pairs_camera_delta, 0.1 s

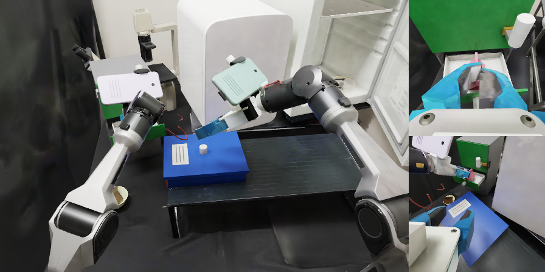R 10 -19 754, -64 18 75, 61 -48 63, 52. L -218 -52 918, -27 -5 96, 95 -20 26, 4. Camera 744, -1 -79 -61

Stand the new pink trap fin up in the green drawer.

R: position x=+0 y=+0 z=+0 grip=+1 | L: position x=-3 y=+7 z=+12 rotation rx=+0.5 ry=+0.1 rz=-0.3 grip=-2
